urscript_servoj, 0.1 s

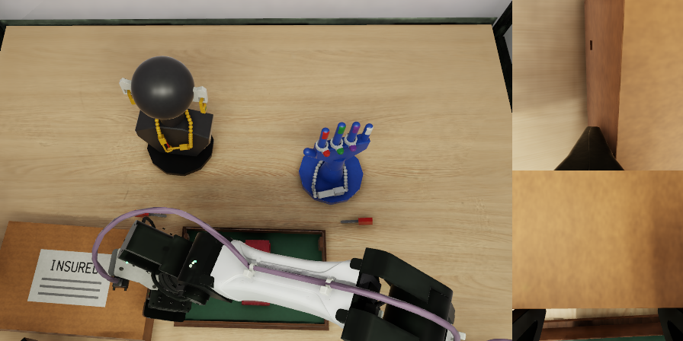R joints 69 119 85 -32 -7 -14, 155 155 56, 4 43 -90, 100 -9 0, 78. L joints 49 93 53 -60 15 54, 179 443 52, 9 -28 -95, -9 -96 27, 0. Camera 6 -1 871, 40 -1 -92, -1 -100 1
servoj([1.2052, 2.0757, 1.4863, -0.5564, -0.1265, -0.2442]) # right
rq_move(39) # right
servoj([0.8565, 1.6149, 0.9309, -1.0413, 0.2606, 0.9376]) # left
rq_move(255) # left

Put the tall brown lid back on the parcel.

servoj([1.2086, 2.0791, 1.4945, -0.4903, -0.1242, -0.2343]) # right
rq_move(37) # right
servoj([0.8463, 1.5890, 0.9190, -1.1008, 0.2913, 0.9219]) # left
